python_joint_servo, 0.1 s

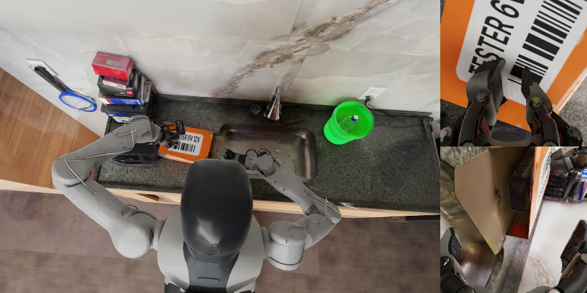R joints -49 -40 29 -105 -138 -11 -27, 380 -2 51, 23 91 -36, 9 35 93, 121. L joints 146 35 -131 -99 11 -32 -27, 431 235 68, 14 -40 -91, -95 -31 -1, 18. Camera 44 -19 1195, 32 2 -95, 7 -100 1
right.servo_j([-0.859, -0.696, 0.510, -1.829, -2.412, -0.192, -0.468])
right.gripper.move(0.121)
left.servo_j([2.550, 0.607, -2.281, -1.720, 0.187, -0.561, -0.473])
left.gripper.move(0.018)

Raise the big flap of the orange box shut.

right.servo_j([-0.855, -0.717, 0.506, -1.817, -2.417, -0.197, -0.466])
left.servo_j([2.557, 0.612, -2.276, -1.719, 0.184, -0.562, -0.478])
